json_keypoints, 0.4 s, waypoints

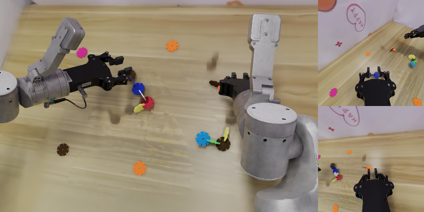R 407 -220 112, 67 13 -73, 1 -99 -16, 16. L 443 38 112, 52 -62 -59, -76 -65 2, 29. Camera 142 -219 713, 32 25 -92, 8 -97 -23
{"right": {"points": [326.3, -235.4, 199.5, 406.6, -202.2, 114.8, 407.0, -237.5, 109.0]}, "left": {"points": [380.4, 111.9, 182.9, 424.1, 21.8, 112.4, 461.2, 53.7, 111.6]}}

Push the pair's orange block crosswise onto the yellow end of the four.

{"right": {"points": [246.4, -229.2, 167.1, 311.3, -191.5, 71.9, 306.2, -224.4, 61.7]}, "left": {"points": [413.6, -5.1, 127.1, 411.9, -105.2, 56.7, 458.4, -94.0, 56.0]}}
